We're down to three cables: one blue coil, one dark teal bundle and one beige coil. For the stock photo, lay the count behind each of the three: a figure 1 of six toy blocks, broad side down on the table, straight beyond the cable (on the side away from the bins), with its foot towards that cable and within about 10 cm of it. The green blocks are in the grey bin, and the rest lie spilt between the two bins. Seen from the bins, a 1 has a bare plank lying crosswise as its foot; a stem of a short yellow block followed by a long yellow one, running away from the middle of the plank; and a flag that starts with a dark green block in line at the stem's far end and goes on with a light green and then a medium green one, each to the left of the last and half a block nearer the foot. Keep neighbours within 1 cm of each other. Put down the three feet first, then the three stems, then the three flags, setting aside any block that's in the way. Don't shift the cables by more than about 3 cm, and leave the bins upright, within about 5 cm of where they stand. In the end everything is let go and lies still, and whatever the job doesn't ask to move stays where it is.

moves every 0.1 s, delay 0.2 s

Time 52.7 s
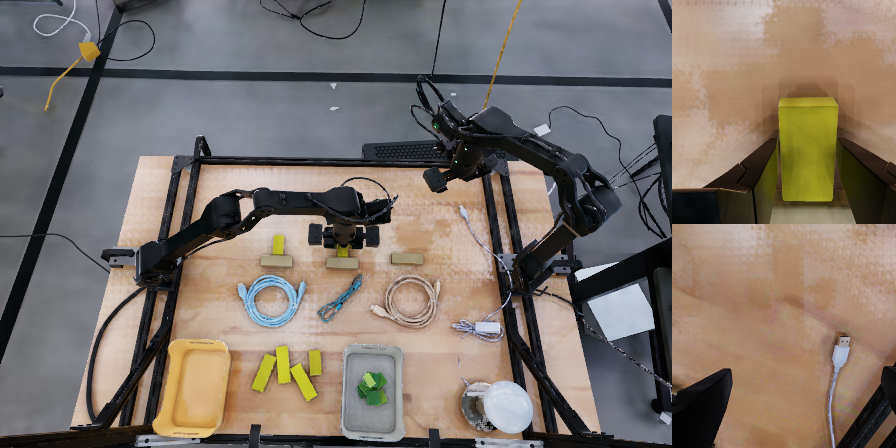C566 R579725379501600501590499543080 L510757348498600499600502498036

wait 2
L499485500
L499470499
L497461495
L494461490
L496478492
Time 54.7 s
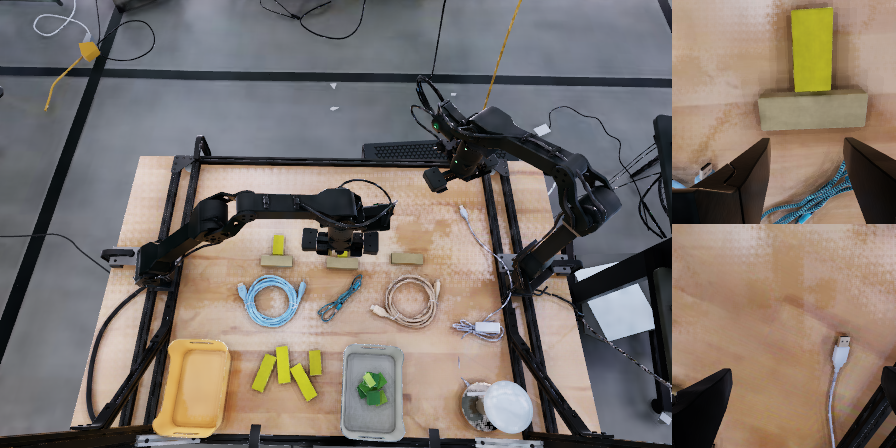C566 R579725379501600501590499543080 L506741330499600493600500493036

L456499410486509502500
L446500415486510503500
L441500424487510504500
L439501437489509505500
L444500452491507505500
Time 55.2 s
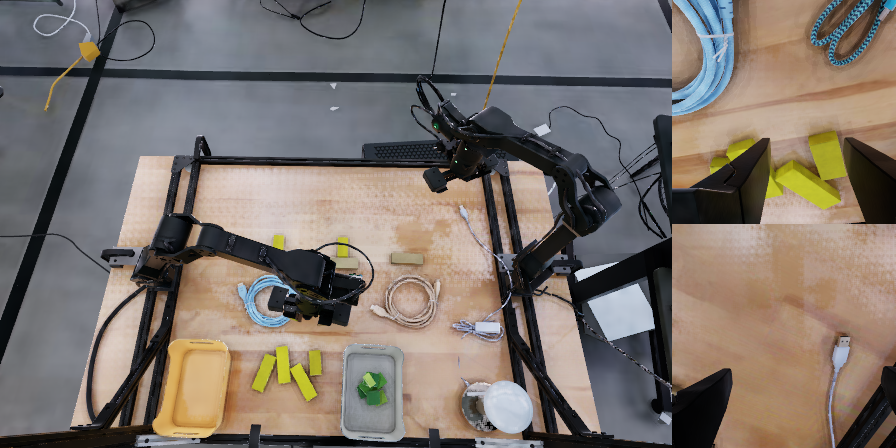C566 R579725379501600501590499543080 L480740284492595469597501475036

L455501467493506505500
L472501481495504503500
L489500493
L498500500
hold
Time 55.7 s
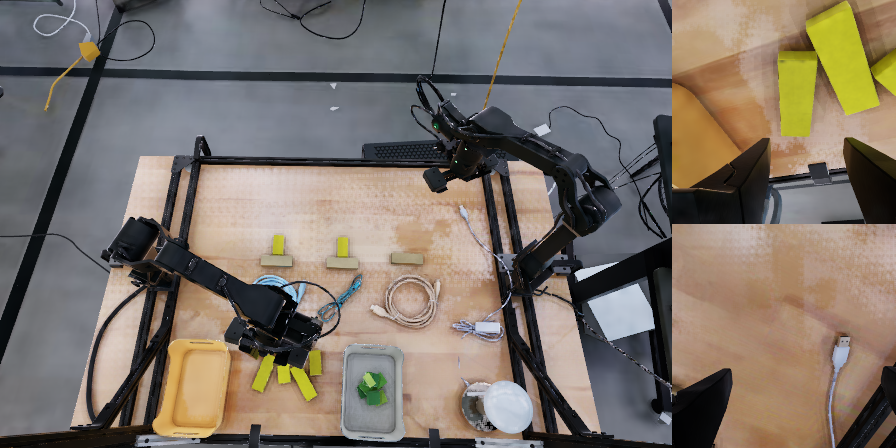C566 R579725379501600501590499543080 L465740272484591462595503469036

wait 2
L499506498
L498511497
L498514496
L498515496
L498515496
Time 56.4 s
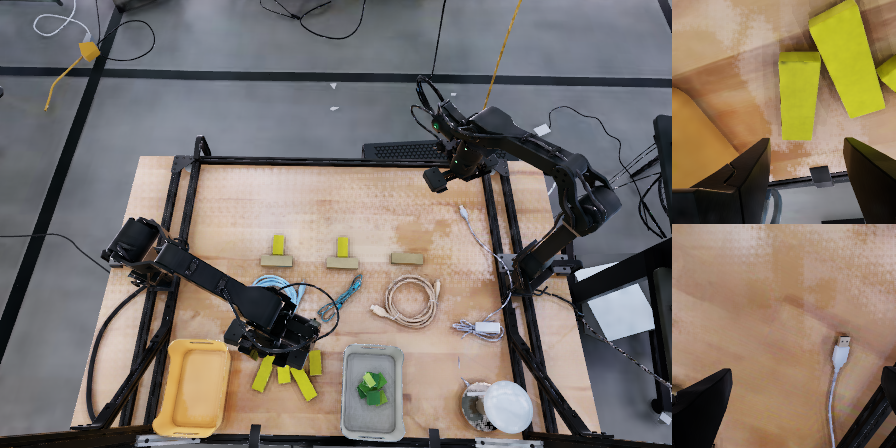C566 R579725379501600501590499543080 L464744271485591462595503469036

L498515497
L498515497
L499509498
L499508497
L499511496
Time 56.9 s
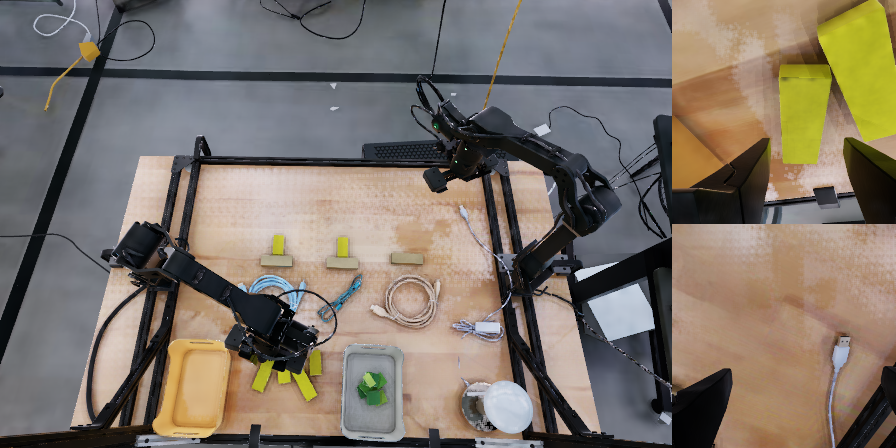C566 R579725379501600501590499543080 L463750269484591462595503469036

L499508497
L499507497
L499508496
L498509496
L499507497
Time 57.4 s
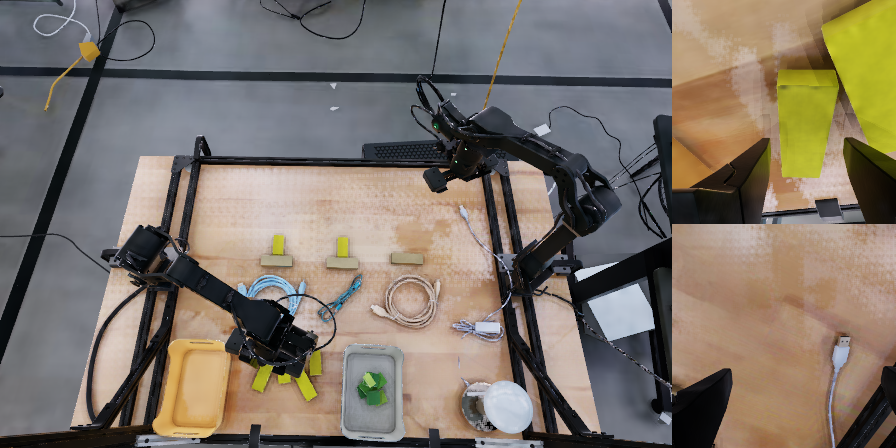C566 R579725379501600501590499543080 L463754268485591462595503469036

L500504499501500500477
L500501500501499500477
L500501500500499500485
L500500501500500500487
L500500501500500500487
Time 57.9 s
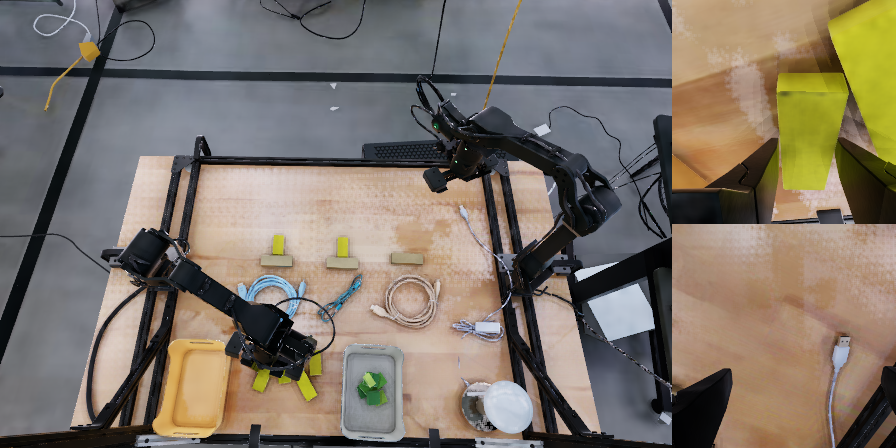C566 R579725379501600501590499543080 L462756267485591462595503469027

L501500500500500500487
L500480500
L501460500
L501449512
L501449524
L501470518
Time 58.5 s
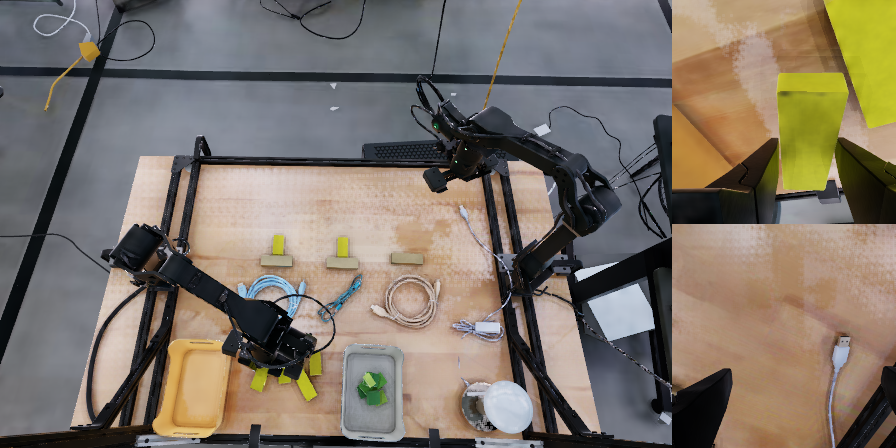C566 R579725379501600501590499543080 L463743268485591462595504470027

L500490506
hold
hold
hold
hold
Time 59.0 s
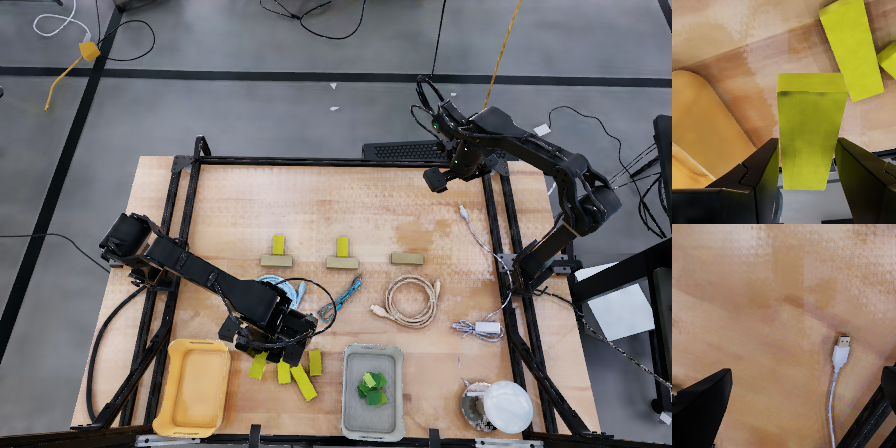C566 R579725379501600501590499543080 L463735273485591462595503469027

L503500503
L509503513501498500490
L518504528501496500490
L526505543501495499490
L528507555501494499490
L528509567502493500490
L525509577502493500490
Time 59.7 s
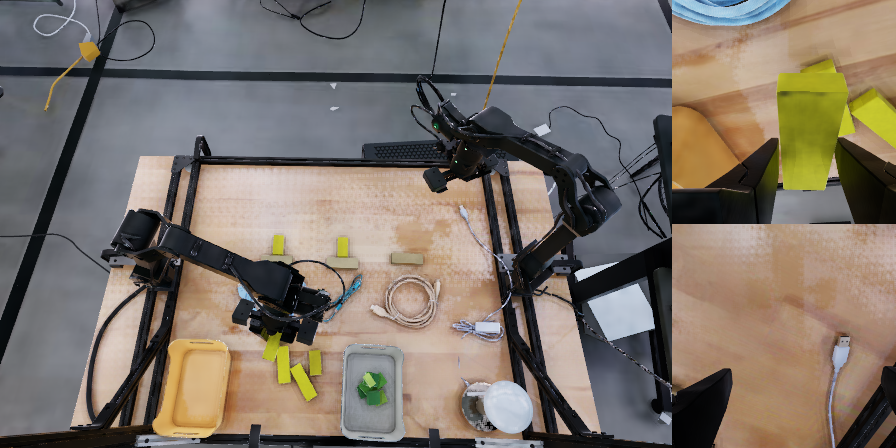C566 R579725379501600501590499543080 L473738288488592462597503476027

L519509585501492500490
L509511587500492500490
L501511587499492500490
L493510583499492500490
L486509576499493501490
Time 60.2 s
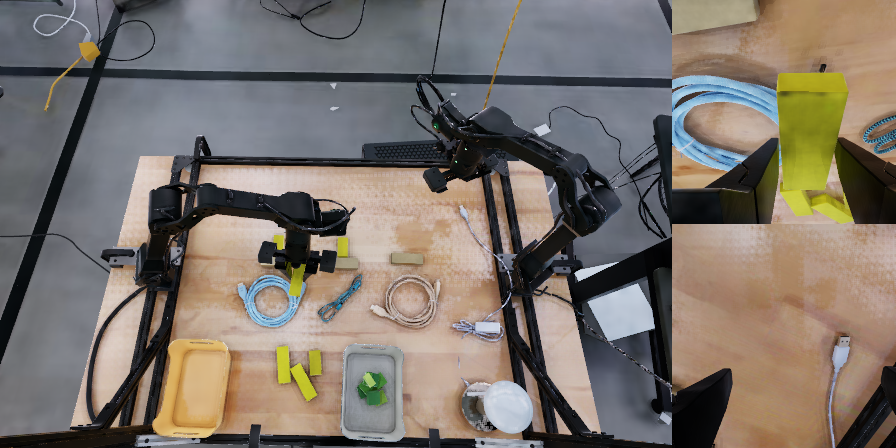C566 R579725379501600501590499543080 L481743334494592461600502491027

L482508566499494500490
L482507553499495500490
L484505538499497500490
L490503522
L496501508
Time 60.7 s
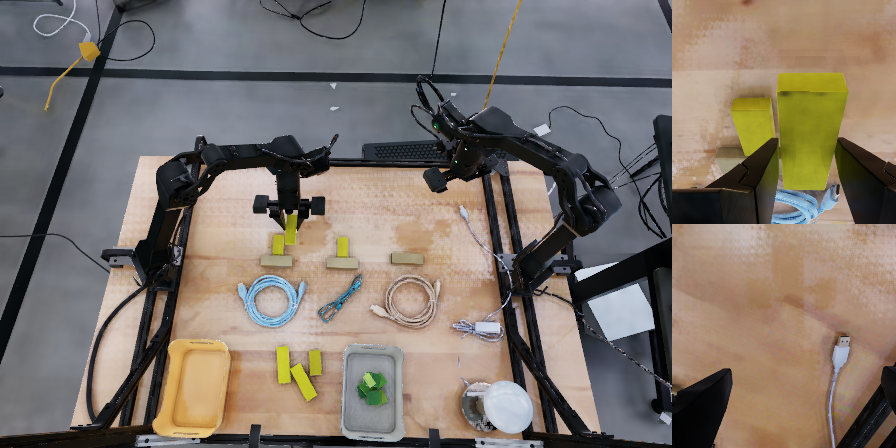C566 R579725379501600501590499543080 L473747361498591458600503500027

hold
hold
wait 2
L496501505
L492503510
L490503512
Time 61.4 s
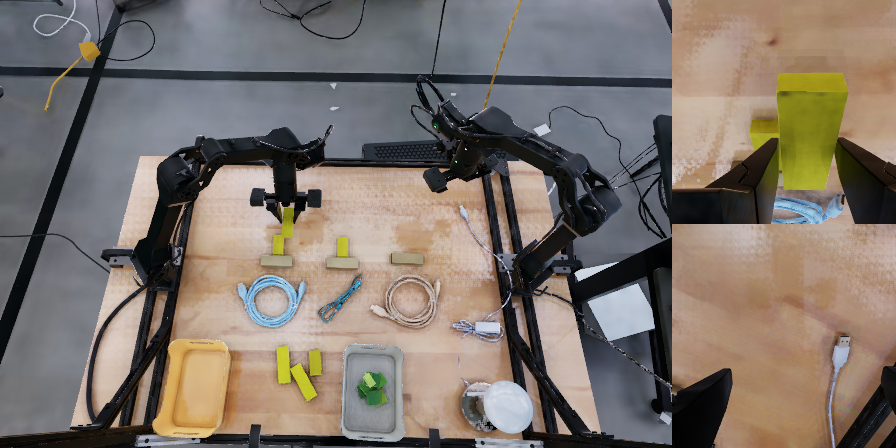C566 R579725379501600501590499543080 L472747362498591458600503500027

L490503511
L490504511
L490504511499501500490
L494508506
L499512501
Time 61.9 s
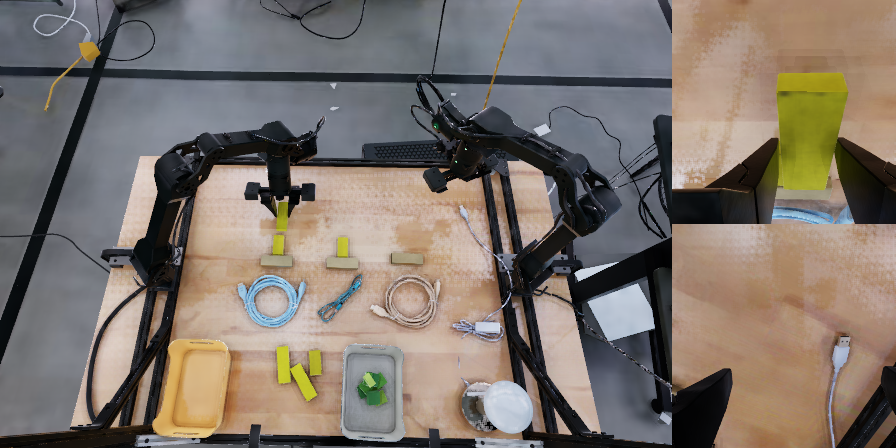C566 R579725379501600501590499543080 L467749369497591458600503499027

L500515499
L500510499
L500506499
L500505498
L500505498
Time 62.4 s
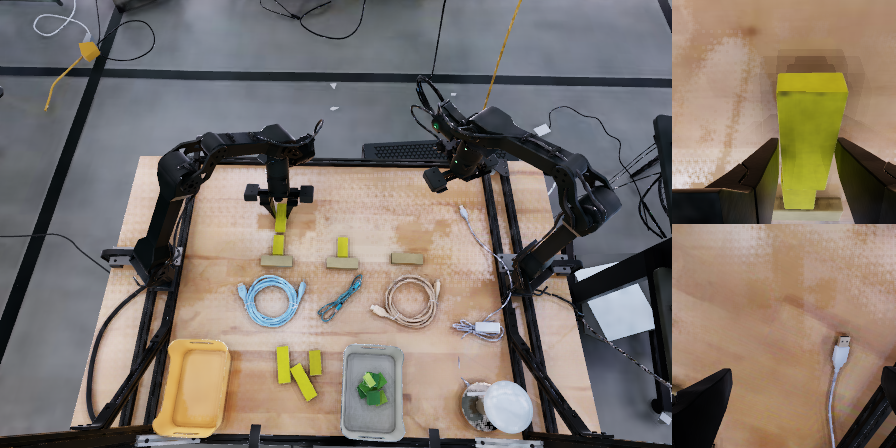C566 R579725379501600501590499543080 L467754369497591458600502499027

L499504499
L499501500500500500514
L500501500500500500510
L501500500500500500508
hold
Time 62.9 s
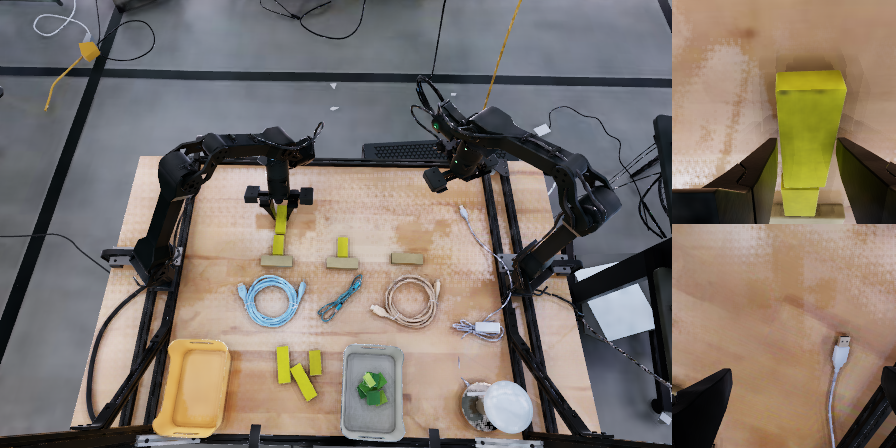C566 R579725379501600501590499543080 L467755368497591458600502499037

hold
hold
L500485500
L499470500
L500462494
L501463488
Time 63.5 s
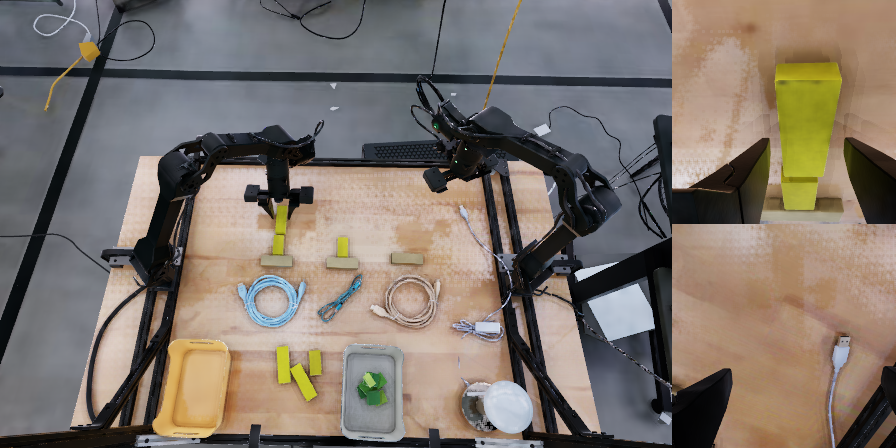C566 R579725379501600501590499543080 L467748368497591458600503499037

L501478491
L501492497
hold
hold
hold
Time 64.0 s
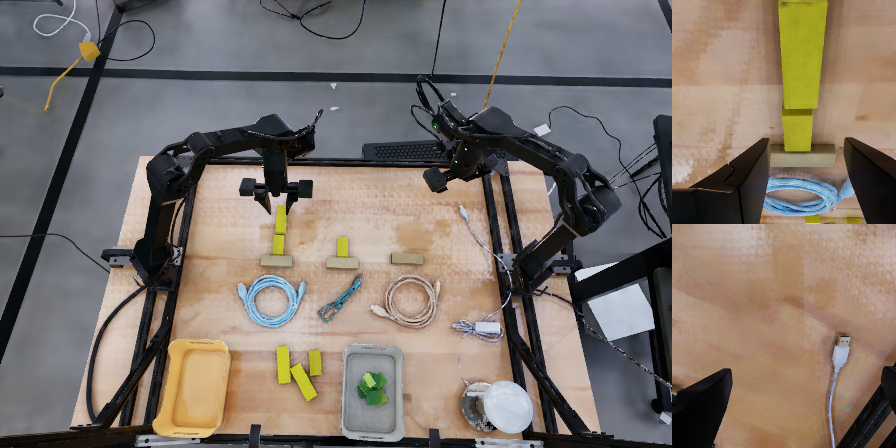C566 R579725379501600501590499543080 L467740365497591458600503499037

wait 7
L501500499
L504500495501500502500
L508500488503500504500
L513501481504500505500
L515502475505500506500
L518501468507500507500
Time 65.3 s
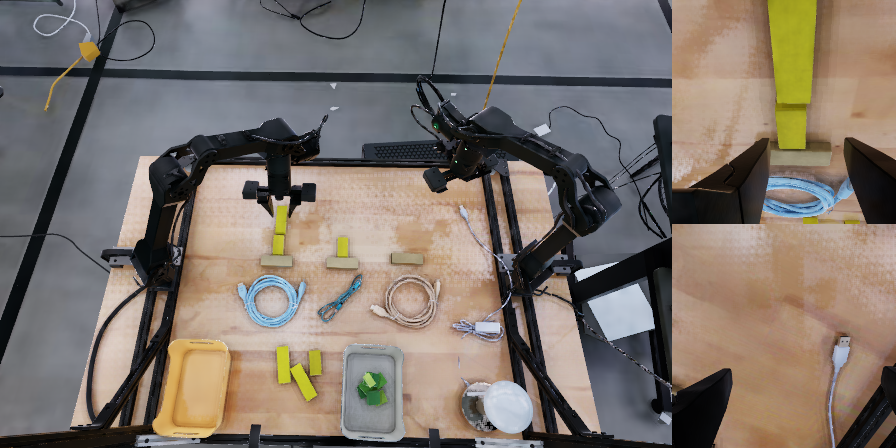C566 R579725379501600501590499543080 L470740361493592461600507499037

L519501463509500508500
L520501458510499507500
L518501453511499507500
L517500448512499506500
L515500444513499504500
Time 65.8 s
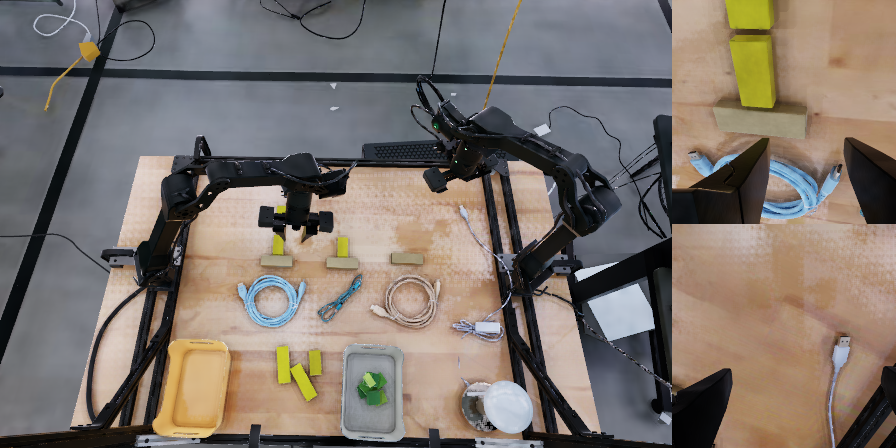C566 R579725379501600501590499543080 L479741341481595475598519501037

L511500442514498502500
L508500440514498500500
L504499439514498498500
L500499438513498497500
L496499439512498495500
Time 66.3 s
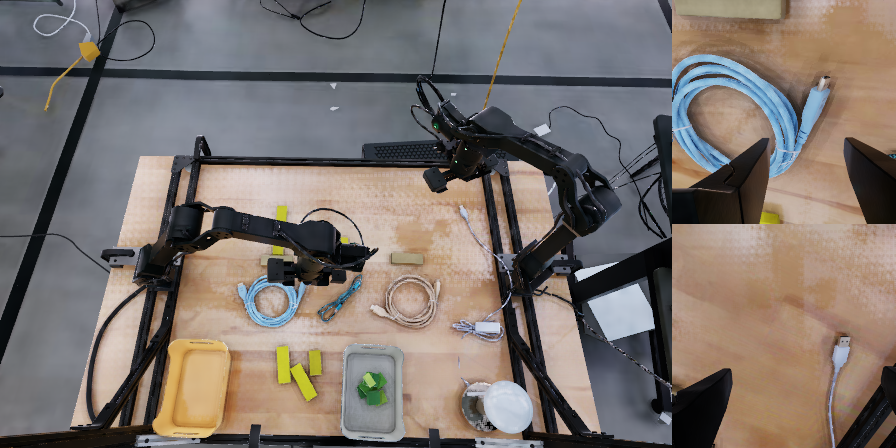C566 R579725379501600501590499543080 L484741312478598498597522508037

L493498442510497494500
L490498446509498493500
L488498451508498493500
L487498456506498493500
L488499463505498493500
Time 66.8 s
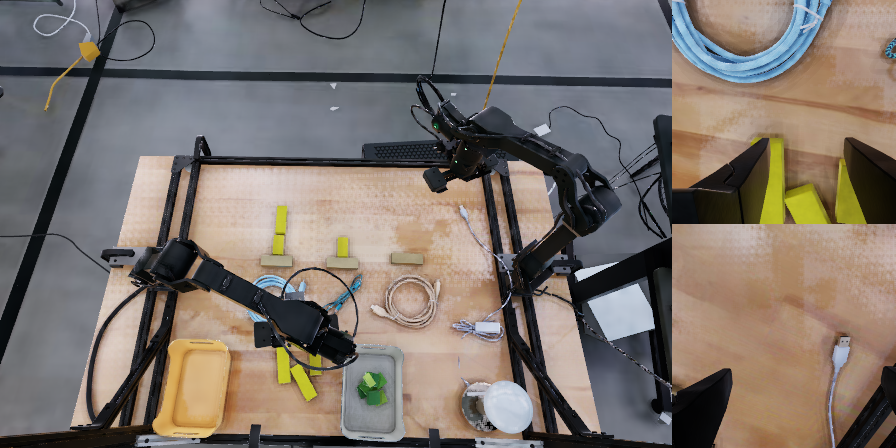C566 R579725379501600501590499543080 L479740282489598516599509515037

L489498470503499494500
L491499478502499496500
L494499488
L498500495
hold
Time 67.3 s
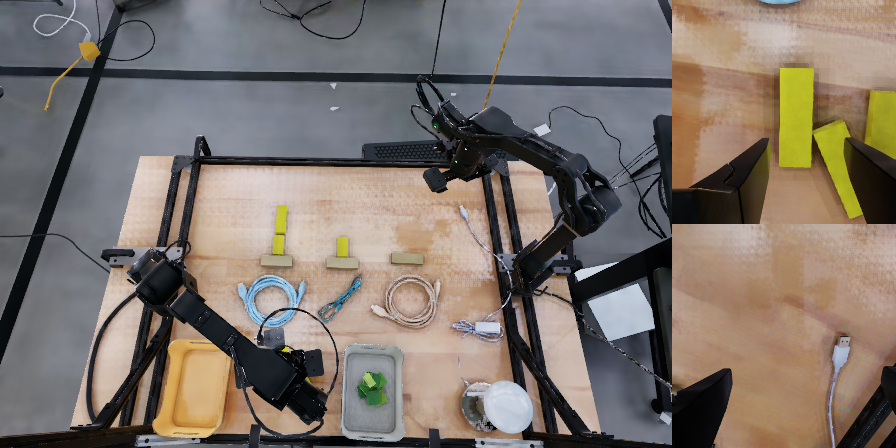C566 R579725379501600501590499543080 L475740270496598521599501516037

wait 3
L500505501
L499512503
L499515504500501499500
L499515504
L499514504
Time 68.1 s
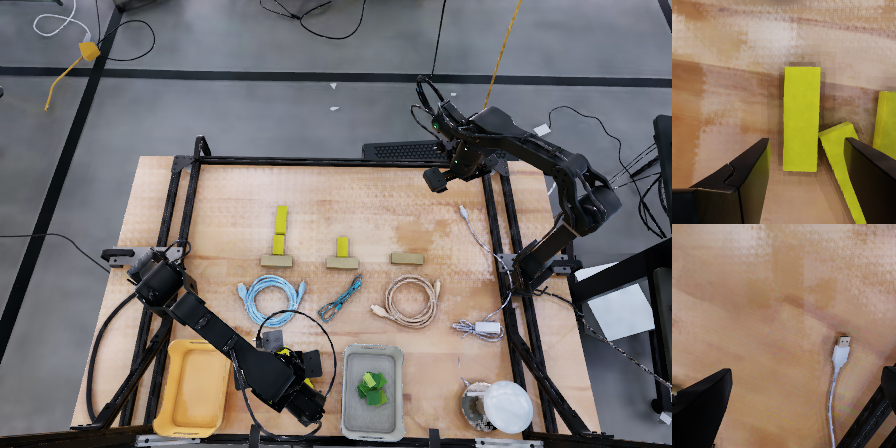C566 R579725379501600501590499543080 L474744271496598521599501517037

L499514504
L500515504
L500511503
L500511503
L500513502
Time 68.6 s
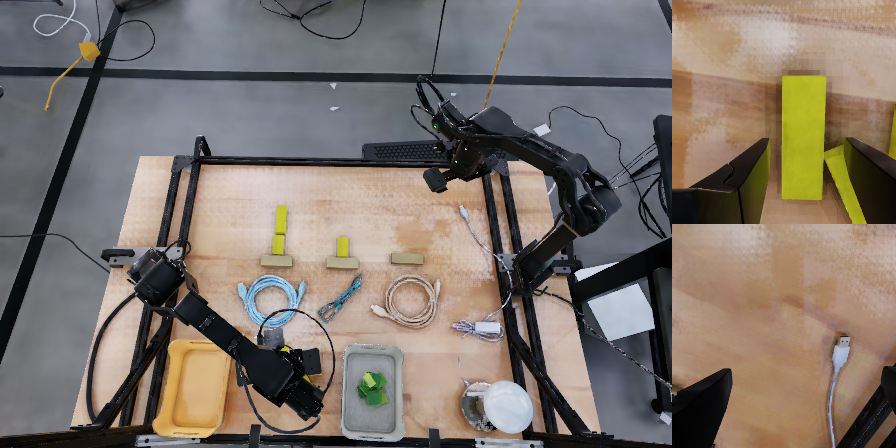C566 R579725379501600501590499543080 L474750273497598521599500516037

L500509502
L500508502
L499509502
L500509502
L500507501
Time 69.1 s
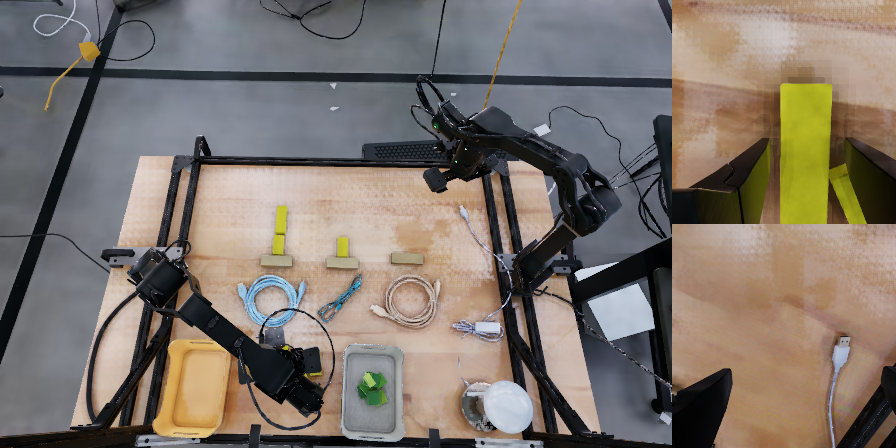C566 R579725379501600501590499543080 L474755274496598521599500516037

L500504501500501500477
L500502500501501501477
L500501500501500500485
L500500500500500500487
L499501500500500500487
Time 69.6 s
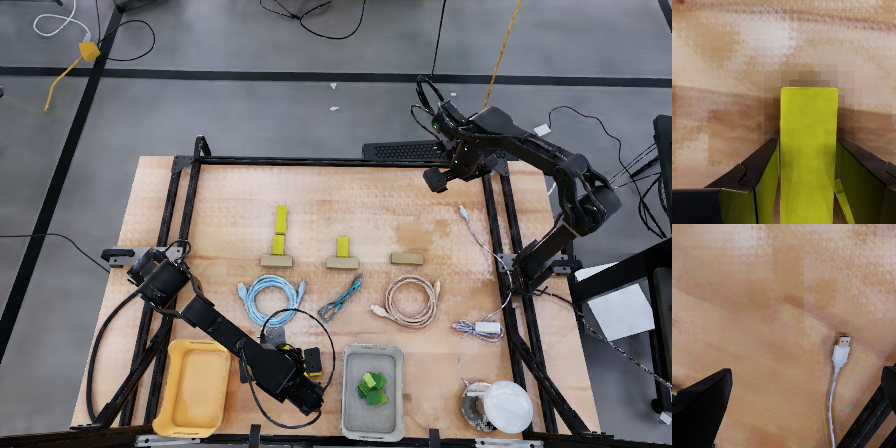C566 R579725379501600501590499543080 L474756275496598521599500515027

L499501500500500500487
L500485500
L500470501
L502461505
L503462511
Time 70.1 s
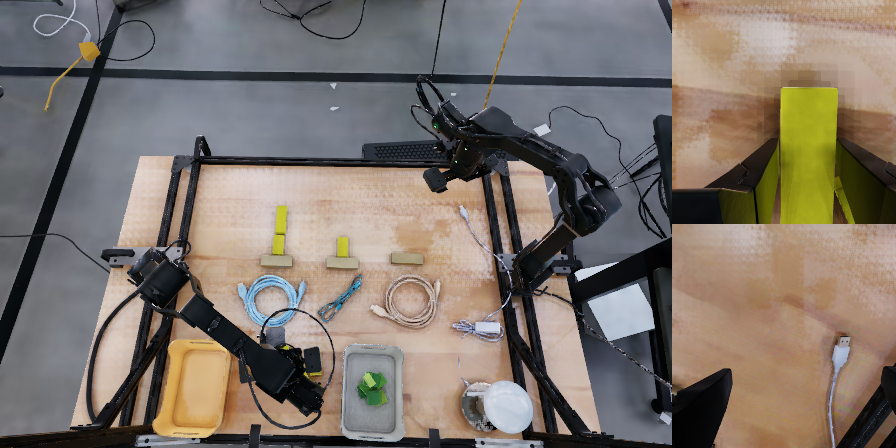C566 R579725379501600501590499543080 L474751275496598522599500515027

L503477508
L502492503
hold
hold
hold
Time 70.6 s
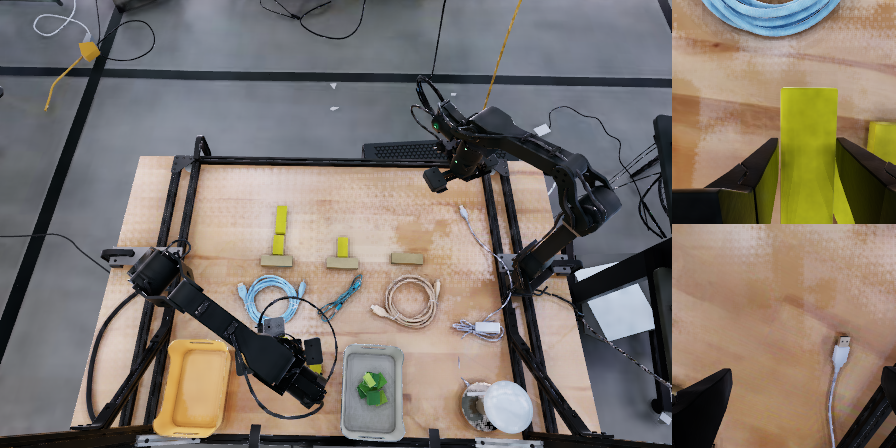C566 R579725379501600501590499543080 L475742277497598521599500515027

hold
L503500502
L512500509500501500490
L523501520499502500490
L534502533498503500490
L541503545498503500490
L544504556499503500490
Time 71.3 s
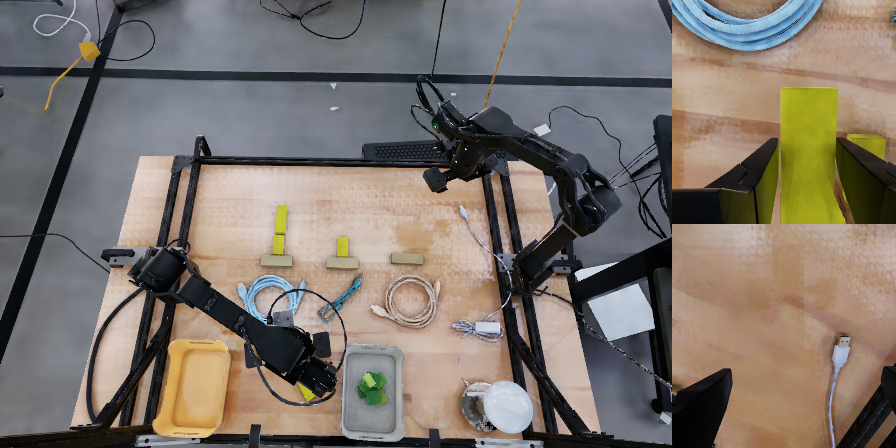C566 R579725379501600501590499543080 L485743287496598519599501513027

L544504567500504500490
L542505576500504499490
L537505583500504499490
L530505588500504499490
L522505590501504499490
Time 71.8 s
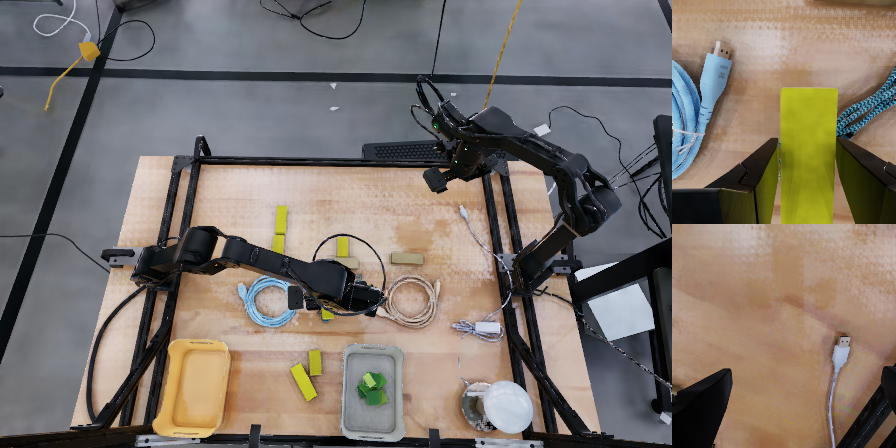C566 R579725379501600501590499543080 L505746323498598518600501507027

L513505585502504500490
L506505576502503501490
L501503563502503500490
L498502548
L498501529
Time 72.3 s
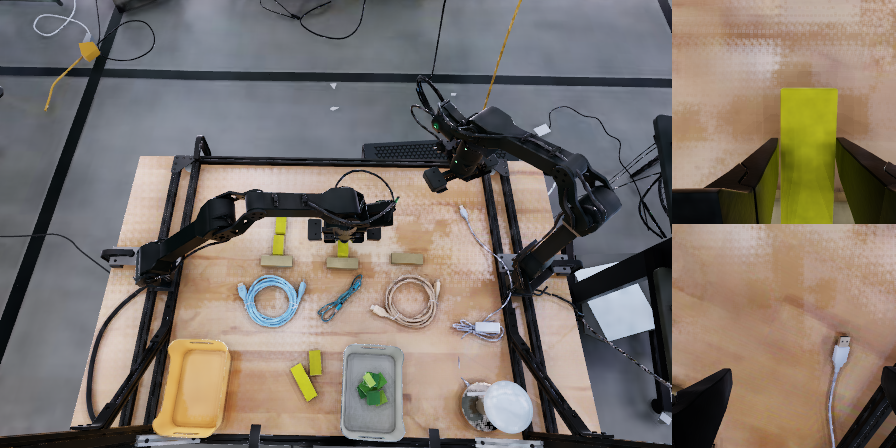C566 R579725379501600501590499543080 L509749361499598519600501502027

L500501511
hold
hold
hold
hold
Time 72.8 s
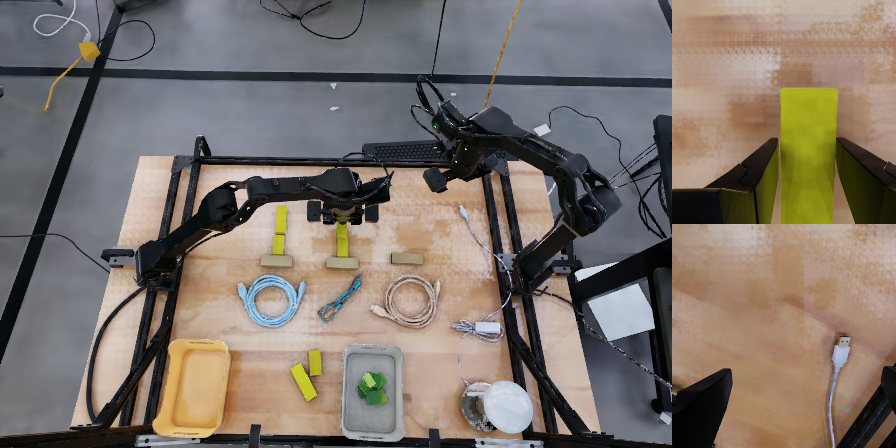C566 R579725379501600501590499543080 L509749366499598520600501501027

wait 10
L502502505500501501490
L505505510
L505505511500502500490
L502510505
L500514501
L500516498
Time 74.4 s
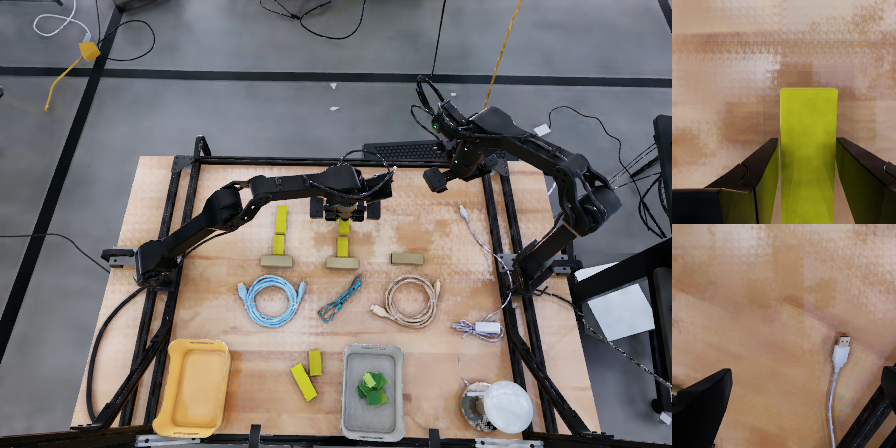C566 R579725379501600501590499543080 L511752369499598519600501499027

L500509499
L500506499
L500506498
L500505498
L500504498
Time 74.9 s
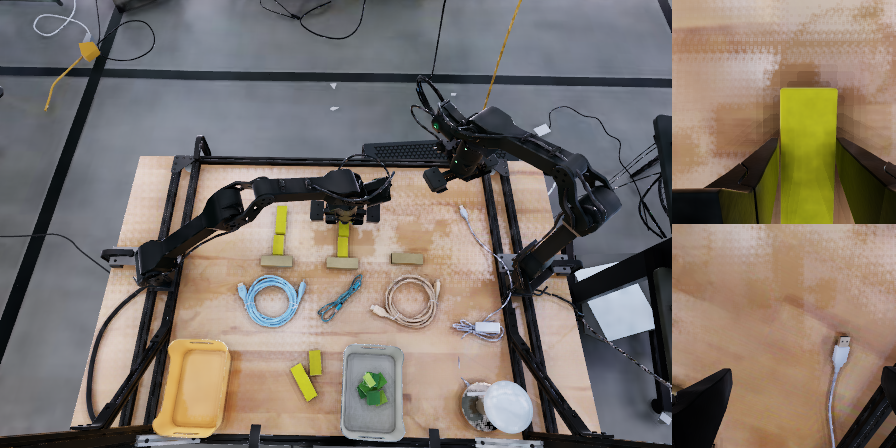C566 R579725379501600501590499543080 L511756369499598519600501499027

L500501499500500500514
L499501500500500501510
L499502500500500501507
hold
hold
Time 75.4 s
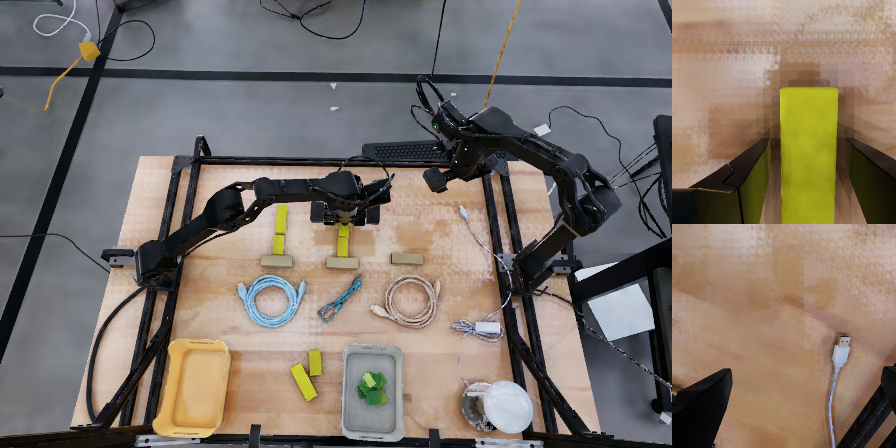C566 R579725379501600501590499543080 L511757368499598519600501499037

hold
L500484500
L499470500
L499461494
L497462488500500499500
L498477491
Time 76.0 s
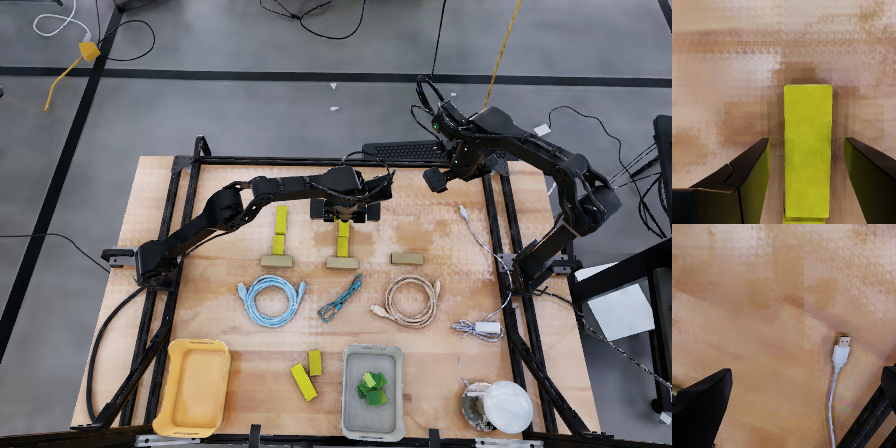C566 R579725379501600501590499543080 L510748368499598519600502499037

L499492497
hold
hold
hold
hold
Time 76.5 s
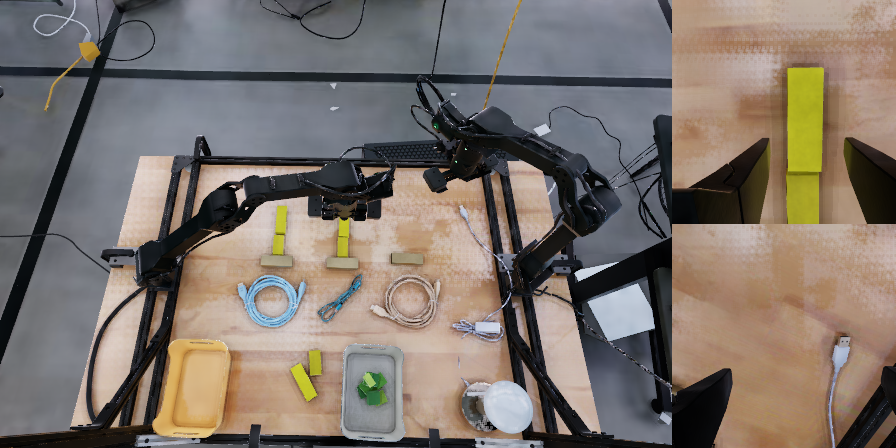C566 R579725379501600501590499543080 L510742365499598519600501499037

L501500498
L503500490500499498500
L506499479499497497500
L507499467497495496500
L508498458496494495500
L508497450495493494500
L507498442494492494500
L504498434493491494500
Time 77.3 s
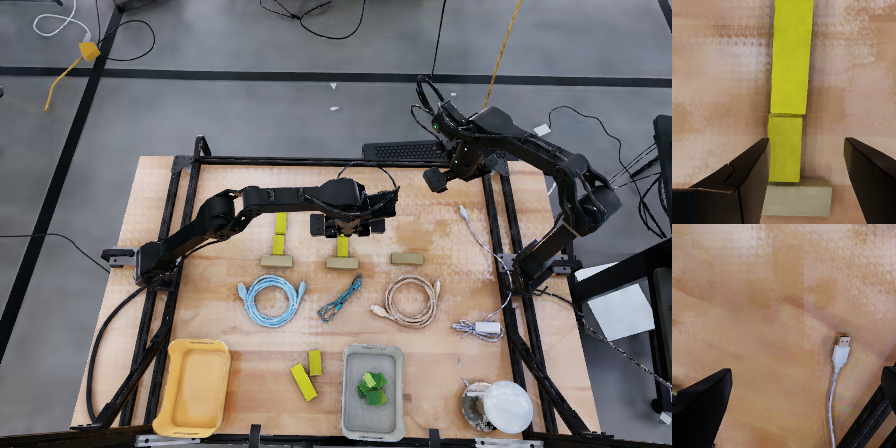C566 R579725379501600501590499543080 L513742348505599516600494507037

L499497430493490494500
L495498428492489495500
L490497426491489496500
L485498427490489498500
L480498428490489498500
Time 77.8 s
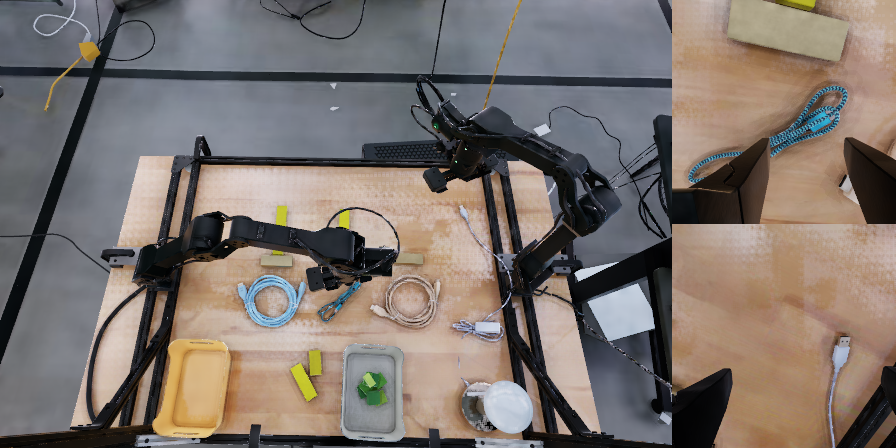C566 R579725379501600501590499543080 L512741314511599505596488526037

L476498432490489499500
L473498437490490500500
L472498442490491501500
L471498448491491502500
L472498455493492503500
